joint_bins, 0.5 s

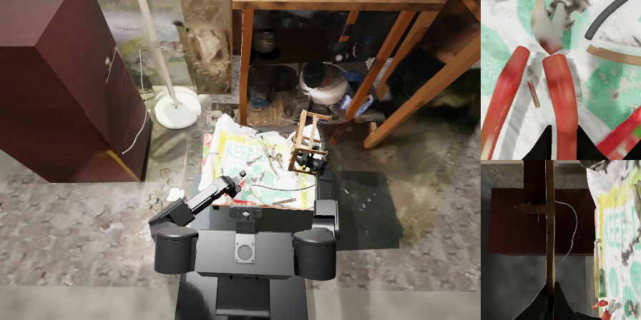R joints -28 22 4 -56 -111 5 68, 554 -241 163, 51 86 -1, -2 0 -100, 3. L joints 26 -23 -53 94 34 2 -68, 398 47 48, 28 -32 -91, -75 -67 1, 17. Camera -136 12 1262, 51 1 -86, 3 -100 0

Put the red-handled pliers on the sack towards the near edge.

128 128 128 128 128 128 128 0 124 126 123 119 126 122 142 0
